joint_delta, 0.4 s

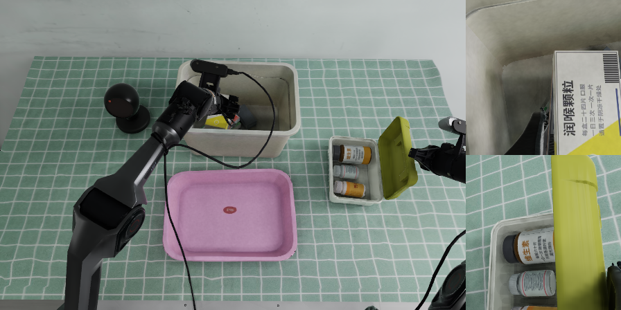R joints -37 90 -65 44 50 -47, 370 -426 175, 63 19 -75, -9 -94 -32, 0. L joints -29 126 -120 9 52 -17, 525 43 159, 57 -16 -81, -27 -96 0, 74. Camera 5 -3 862, 46 0 -89, 0 -100 0

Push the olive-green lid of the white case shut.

R623455525403443646500 L532333702411368662501
